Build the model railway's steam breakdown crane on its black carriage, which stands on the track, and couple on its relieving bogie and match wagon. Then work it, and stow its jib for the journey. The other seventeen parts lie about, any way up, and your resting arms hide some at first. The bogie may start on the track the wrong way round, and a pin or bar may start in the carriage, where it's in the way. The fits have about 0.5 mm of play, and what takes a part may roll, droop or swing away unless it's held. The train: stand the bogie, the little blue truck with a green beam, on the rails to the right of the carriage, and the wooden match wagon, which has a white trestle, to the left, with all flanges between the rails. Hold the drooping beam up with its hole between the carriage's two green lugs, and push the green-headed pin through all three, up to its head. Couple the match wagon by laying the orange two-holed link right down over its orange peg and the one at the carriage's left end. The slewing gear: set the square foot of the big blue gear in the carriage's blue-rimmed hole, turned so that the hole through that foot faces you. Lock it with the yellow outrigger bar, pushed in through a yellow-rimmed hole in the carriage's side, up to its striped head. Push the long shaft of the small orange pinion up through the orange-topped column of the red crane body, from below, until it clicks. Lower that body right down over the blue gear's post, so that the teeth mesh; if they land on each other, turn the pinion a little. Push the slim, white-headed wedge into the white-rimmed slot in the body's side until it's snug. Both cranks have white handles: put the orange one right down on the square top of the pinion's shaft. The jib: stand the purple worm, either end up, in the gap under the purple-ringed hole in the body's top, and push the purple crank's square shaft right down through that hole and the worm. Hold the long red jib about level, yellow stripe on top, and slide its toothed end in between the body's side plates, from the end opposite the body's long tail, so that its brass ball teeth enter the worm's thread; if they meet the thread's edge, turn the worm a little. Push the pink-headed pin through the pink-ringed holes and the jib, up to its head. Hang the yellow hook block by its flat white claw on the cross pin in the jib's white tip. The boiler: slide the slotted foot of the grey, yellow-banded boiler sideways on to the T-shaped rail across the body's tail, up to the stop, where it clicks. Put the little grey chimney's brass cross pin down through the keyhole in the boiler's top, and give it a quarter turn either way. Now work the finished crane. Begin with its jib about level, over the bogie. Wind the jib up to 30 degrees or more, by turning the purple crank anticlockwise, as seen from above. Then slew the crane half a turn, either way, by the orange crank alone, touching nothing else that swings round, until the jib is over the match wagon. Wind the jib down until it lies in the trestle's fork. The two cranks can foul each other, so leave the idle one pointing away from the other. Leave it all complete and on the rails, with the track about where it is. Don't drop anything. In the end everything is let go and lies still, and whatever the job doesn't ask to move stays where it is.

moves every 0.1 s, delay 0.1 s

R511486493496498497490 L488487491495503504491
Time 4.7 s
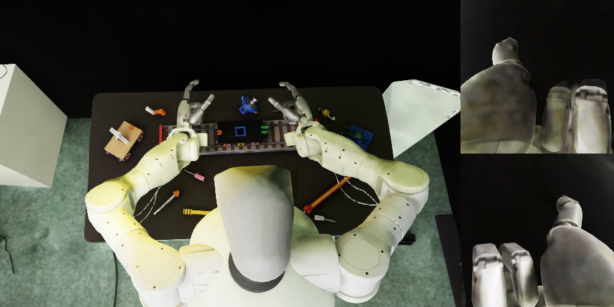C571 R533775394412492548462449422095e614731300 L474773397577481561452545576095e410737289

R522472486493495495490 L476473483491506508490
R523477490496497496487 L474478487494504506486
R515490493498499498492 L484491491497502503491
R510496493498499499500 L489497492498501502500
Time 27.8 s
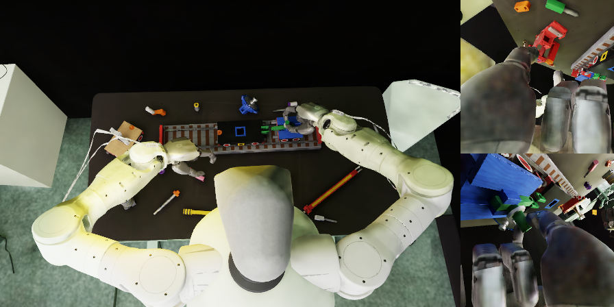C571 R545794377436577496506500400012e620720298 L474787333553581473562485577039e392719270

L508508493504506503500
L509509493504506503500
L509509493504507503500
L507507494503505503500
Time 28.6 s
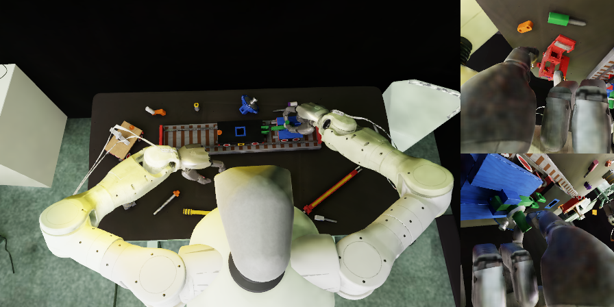C571 R545794377436577496506500400012e620720298 L481794327539588475576484563039e394720275

L506506495503505502500
L506506495503505503495e505496509
L507509494504507504495e506496511
L509509495505508504500
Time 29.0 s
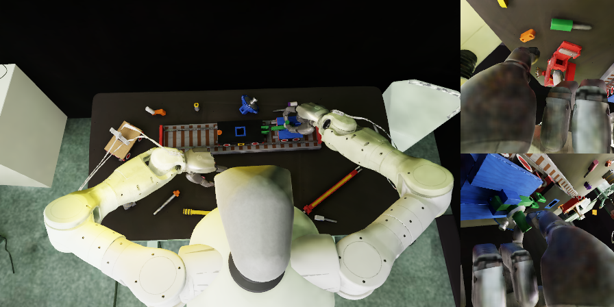C571 R545794377436577496506500400012e620720298 L483798325532592476582485555033e396721278

L508509495505507503500
L507510494505507503500
L507511494505508504500
L508510495505508504500
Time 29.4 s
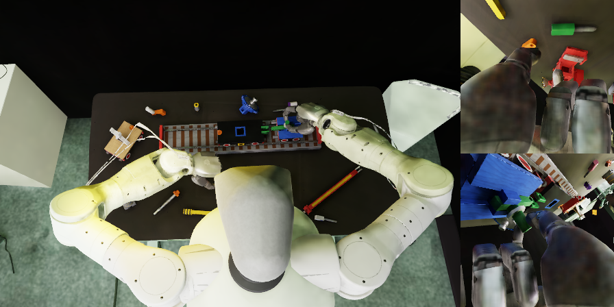C571 R545794377436577496506500400012e620720298 L486802322524595480589487544033e399721282

L506508496504506503500e508495512
L505508497504506503500e508494512
L505507498505507503500
L505507497504507503500
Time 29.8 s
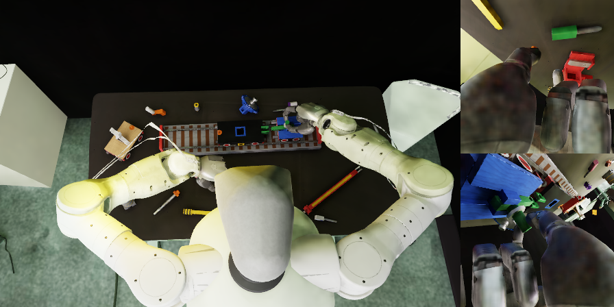C571 R545794377436577496506500400012e620720298 L489806321517597484593489534033e401720286

L504506497504506503500
L503506498503505503500
L503506499503505503500e509492512
L502506499503505503500e510489513
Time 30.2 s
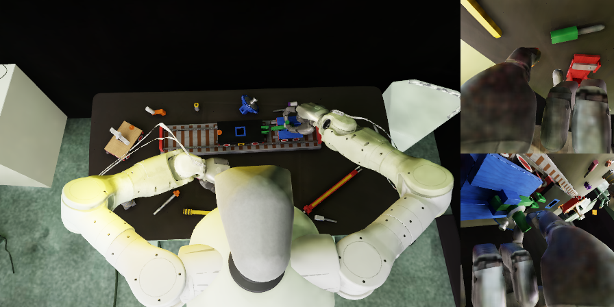C571 R545794377436577496506500400012e620720298 L490809320511599487596492526033e404719290

L503504500503504502500
L502504500503504502500
L502504500503504502500
L502504500502504501500e509491510
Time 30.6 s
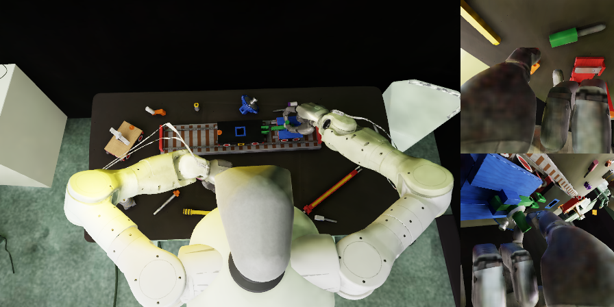C571 R545794377436577496506500400012e620720298 L491810320508599491598494520033e407717293

L501503499502503501500e510488511
L501501500502502501500
L501502500502503502500
L501503500502504502500
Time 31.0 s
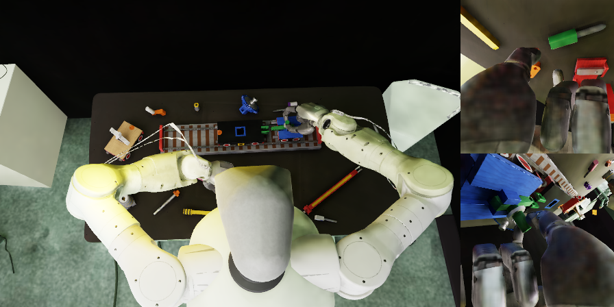C571 R545794377436577496506500400012e620720298 L491811320505600493599496515033e410714297

L501504501502504502500
L501504500502504502500e512490510
L501503500502504502500e513487511
L501502501503503501500
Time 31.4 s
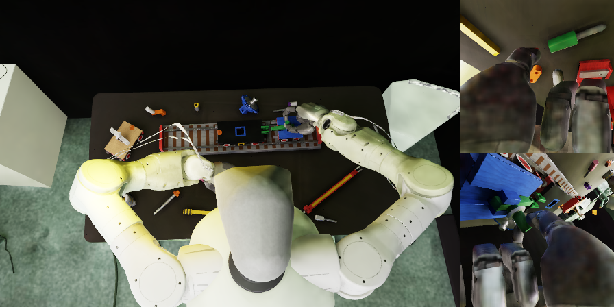C571 R545794377436577496506500400012e620720298 L491813320501600496600499510033e413712299

L501503500503503501500
L501503500502504502500e511493508
L501502500501503501500e512491508
hold
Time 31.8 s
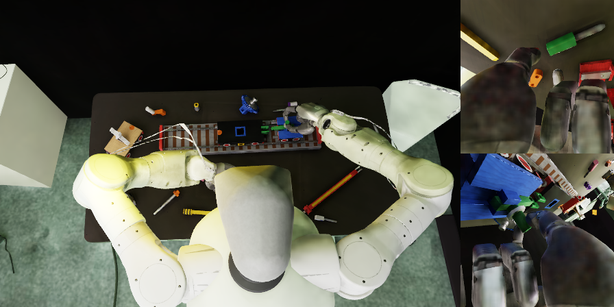C571 R545794377436577496506500400012e620720298 L491814320499600499600501505033e416710302

hold
hold
hold
L500502501500499500500
L500503501500498500500
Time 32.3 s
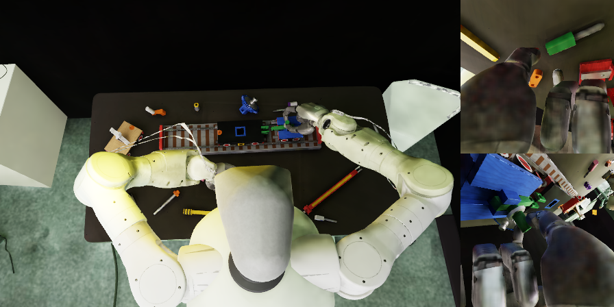C571 R545794377436577496506500400012e620720298 L491814320500600499600501506033e417709303

L500503501500498500500
L500504501500498501500e507496504
L500504501e509494505
L500503501500498500500
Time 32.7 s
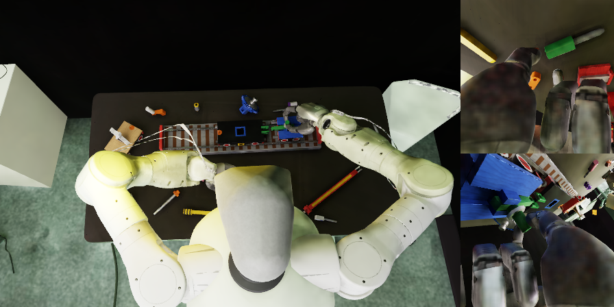C571 R545794377436577496506500400012e620720298 L492816321499600499600501508033e418709303

L500503501
L500503501500498500500
L500504501
L500504500500498500500e507496504
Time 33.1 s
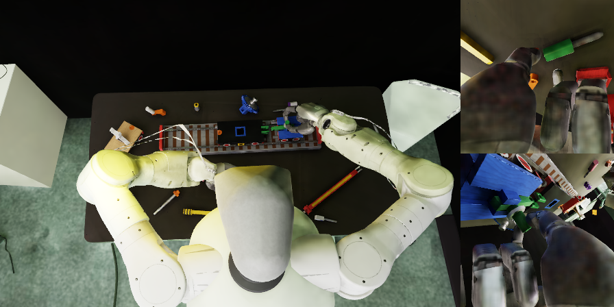C571 R545794377436577496506500400012e620720298 L491817321499600499599501511033e420709304

L500503500e508494505
L500503501
L500503501
L500503500
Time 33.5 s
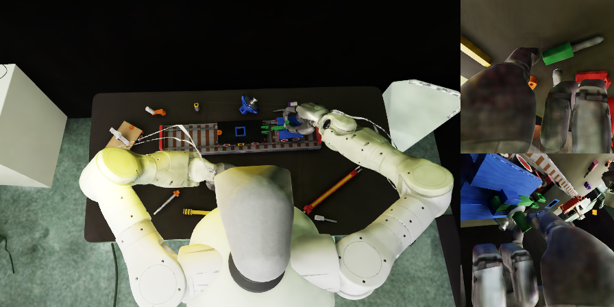C571 R545794377436577496506500400012e620720298 L491819321499600499599501512033e421708305

L500503501
L500504501
L500504500e508497504
L500503500e508497504
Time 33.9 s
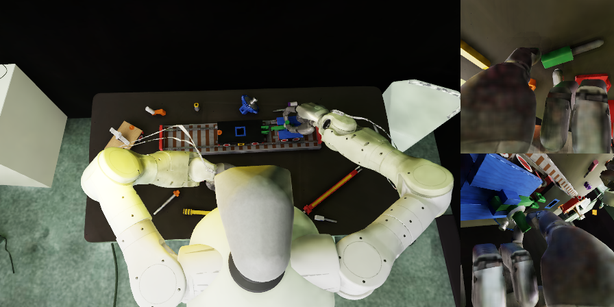C571 R545794377436577496506500400012e620720298 L491820322499600499599501513033e422709306

L500503502
L500502501
L500502500500500500495
L500503500500500500495
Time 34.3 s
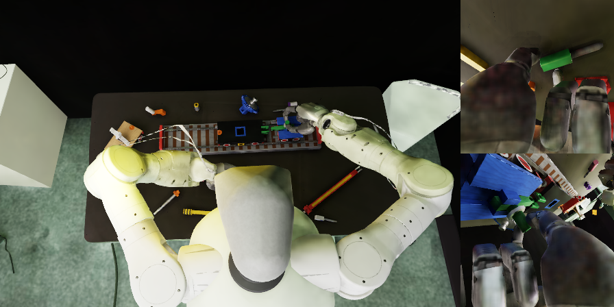C571 R545794377436577496506500400012e620720298 L491821322499600499599501512031e424709307

L500503500
L500503501e507498503
L500502501e507497503
hold
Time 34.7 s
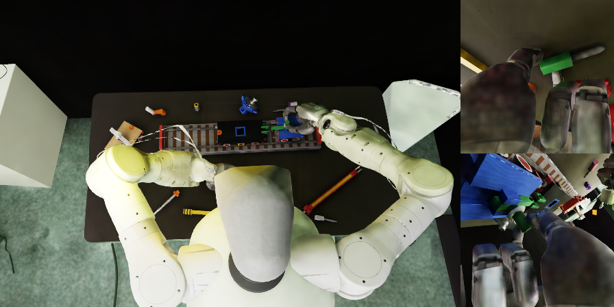C571 R545794377436577496506500400012e620720298 L491822322499600499599501512028e425709307

hold
hold
L500500500500500500479
L500500500500500500479
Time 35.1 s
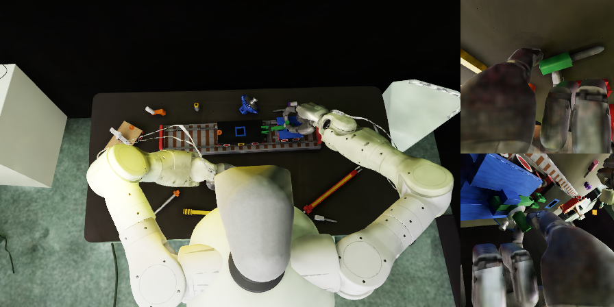C571 R545794377436577496506500400012e620720298 L491822322499600499599501512016e426708308

L500500500500500500493
L500500500500500500493
L500500500500500500493
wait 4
L500489500
L500478500
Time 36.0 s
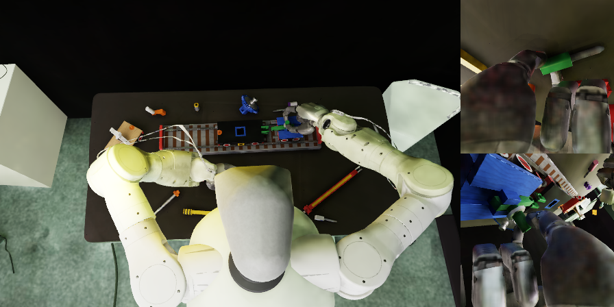C571 R545794377436577496506500400012e620720298 L492820322499600499599501512016e425707307

L512472506500497495490
L525471512499494489490
L522481511499495491490
L514492507500498496490
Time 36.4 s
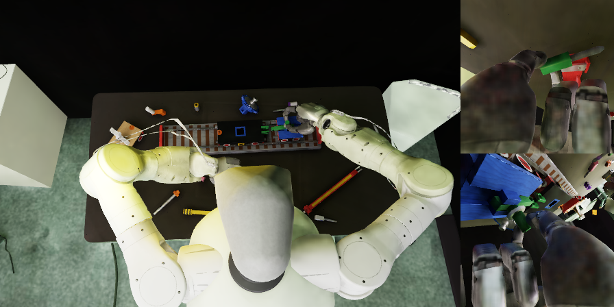C571 R545794377436577496506500400012e620720298 L498810326510600499598490519016e423704306

L512496505500499497490
L512496506500499497490
L512496506500499498490
L512496505499499498490
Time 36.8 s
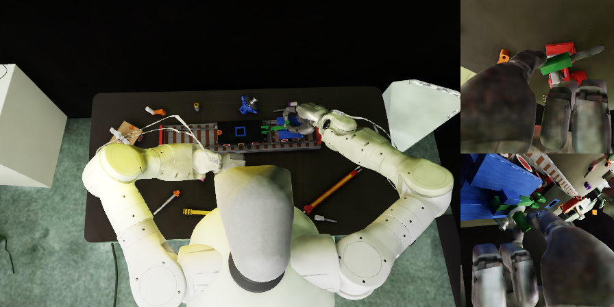C571 R545794377436577496506500400012e620720298 L503808329514599500597487520016e425705307

L512496505499498497490
L507498503
L507499504
L510498505500499498490
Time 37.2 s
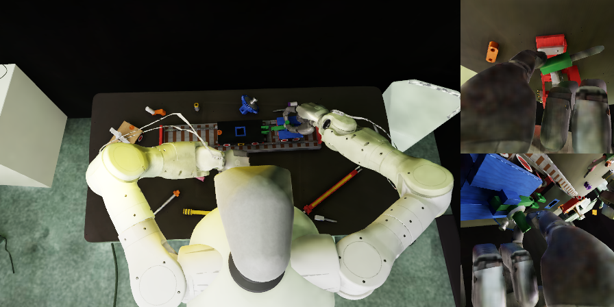C571 R545794377436577496506500400012e620720298 L507807332517599499596484522016e426706308

L512498505
L512498506500499498490
L512498506500499497490
L512498506
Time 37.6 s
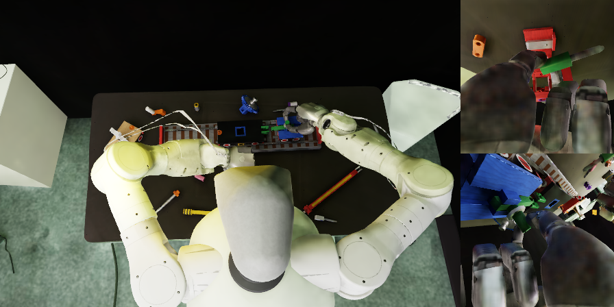C571 R545794377436577496506500400012e620720298 L512806334520598500595480524016e429707309

L513497507499499498490
L508498503
L507500503500499498490
L510500506
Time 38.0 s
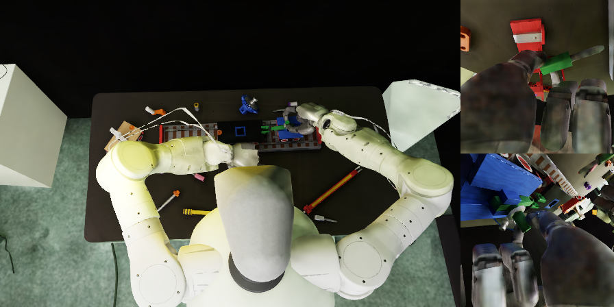C571 R545794377436577496506500400012e620720298 L516805337523597500594478525016e431709310

L512499508500499498490
L511499507499499497490
L511499506499499497490
L511499506500499498490
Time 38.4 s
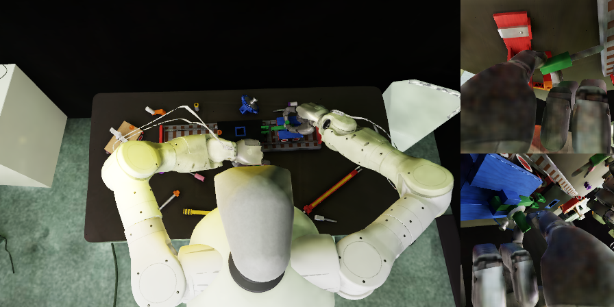C571 R545794377436577496506500400012e620720298 L521805341527596500593474528016e433711311

L510499505500499498490
L508500504
L506500505500499498490
L505501506500499497490
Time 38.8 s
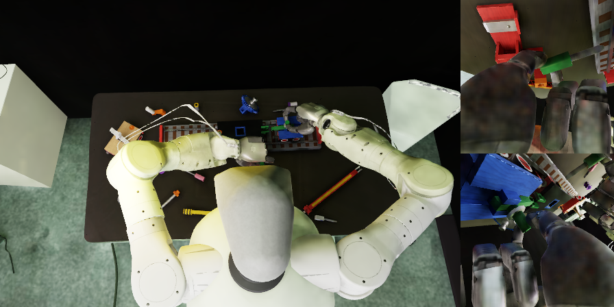C571 R545794377436577496506500400012e620720298 L524804343529596501591472529016e435713312

L505501506
L505501504499499498490
L504501504
L503501504500500499490
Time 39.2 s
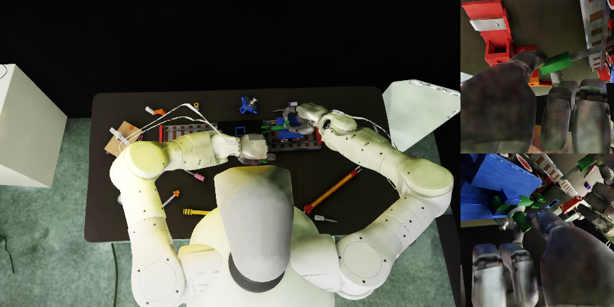C571 R545794377436577496506500400012e620720298 L526805346532595501590469531016e437715312

L504500503500500498490
L503501503
L503501503500499499490
L503500502
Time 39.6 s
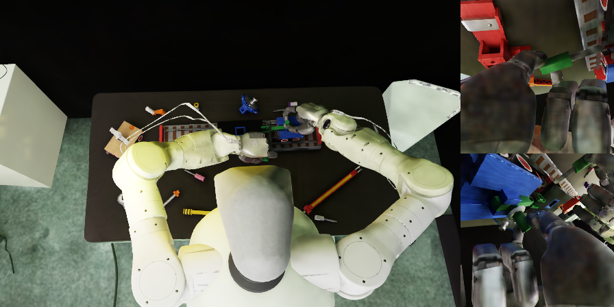C571 R545794377436577496506500400012e620720298 L527805347534594501589467531016e437716312

L502500502500500499490
L502501502500500499490
L503501502499499499490
L503500502
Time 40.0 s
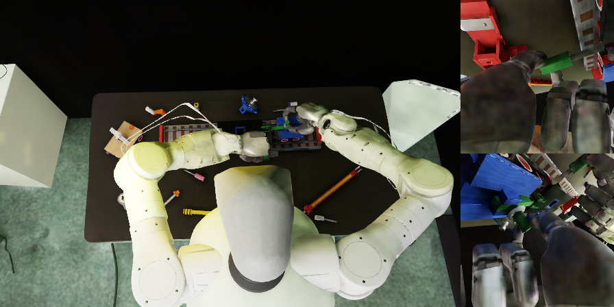C571 R545794377436577496506500400012e620720298 L528805349535594502588466533016e438717312

L502501502500500499490
L502501502
L502501502500500499490
L502500502
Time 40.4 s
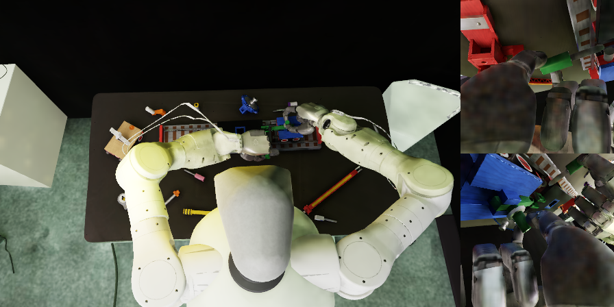C571 R545794377436577496506500400012e620720298 L529806350537593502588465533016e439718312

L502500502500500499490
hold
hold
hold
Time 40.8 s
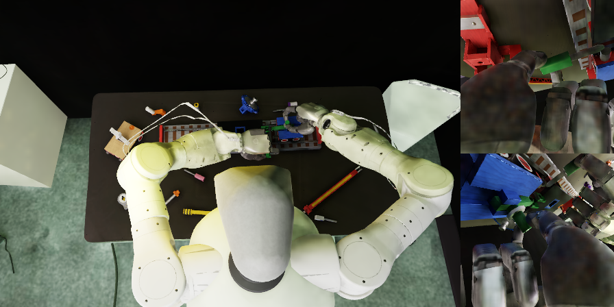C571 R545794377436577496506500400012e620720298 L529806350537593502587464533016e439719312

hold
R500501499500501501491
R499503499500502501491
R500503500500503501491
R499503499
R500503499
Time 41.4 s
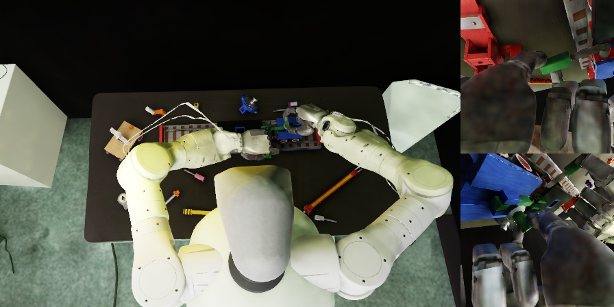C571 R545795376435576498503500400012e620721298 L529806350537593502587464533016e439719312

R500503500500501501491
R500503500
R499503500
R499503500
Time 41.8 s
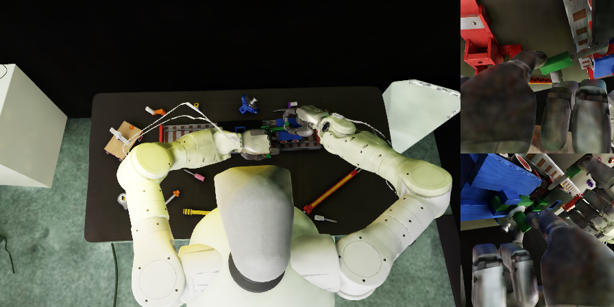C571 R545796376435576498502500400012e620721298 L529806350537593502587464533016e439719312

R500503500
R500503500
R499503500
R500500500
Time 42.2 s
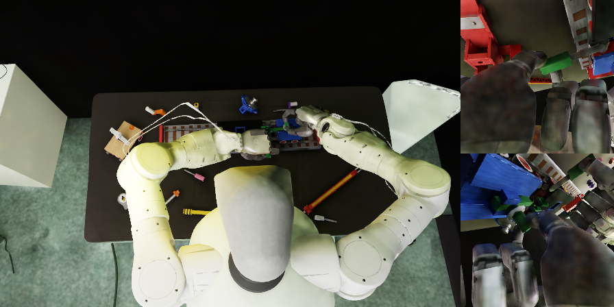C571 R545797376434575498503500400012e619722298 L529806350537593502587464533016e439719312

R500500500
hold
hold
hold
